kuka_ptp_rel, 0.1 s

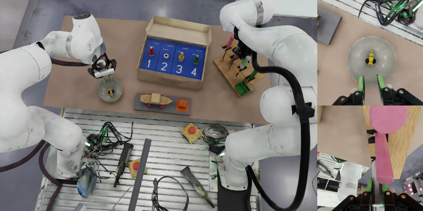R joints 13 -10 -3 -122 -10 87 -20, 384 -388 213, -39 -25 -89, 55 -84 -1, 19. L joints -20 -26 1 -152 -13 115 139, 297 253 104, -26 -14 -96, -49 87 0, 24. Camera -248 -25 1162, 37 1 -93, 8 -100 1

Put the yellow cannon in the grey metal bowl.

R: PTP_REL {A1 -0.19, A2 0.25, A3 -0.19, A4 0.20, A5 -0.11, A6 0.10, A7 -0.31}
R: GRIP(0.3)
L: GRIP(23.3)
